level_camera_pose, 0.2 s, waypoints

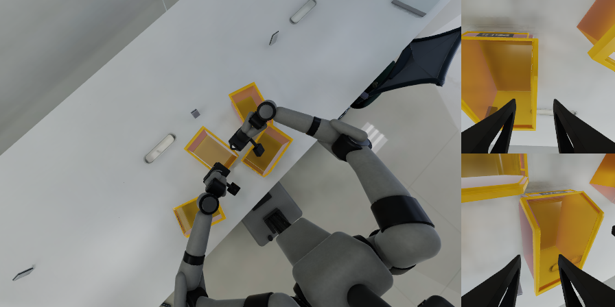R 20 792 131, -35 90 -25, -55 -41 -72, 44. L -73 792 1, -21 97 15, -60 -1 -80, 44. Camera 965, 0 99 11, 100 0 0
R505698283465590475445459428044 L482698250479597515440499420044

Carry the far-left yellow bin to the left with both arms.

R505699283465590475445459428044 L482698250479597515439499420045
